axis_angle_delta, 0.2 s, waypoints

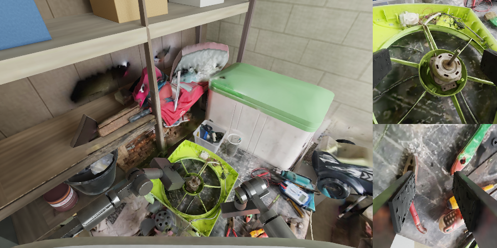R 404 -268 95, 13 -22 -97, 6 -97 22, 37. L 576 9 213, 46 -62 -64, -80 -60 0, 94. Base. Camera 58 2 1023, 74 0 -67, 0 -100 1

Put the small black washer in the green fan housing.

right position: 1.1 -2.8 2.0; rotation: 0.22 0.25 0.94 8.0; gripper: 3.6
left position: 0.0 0.0 0.0; rotation: 0.97 -0.13 0.20 0.2
base: 0.0 0.0 0.0
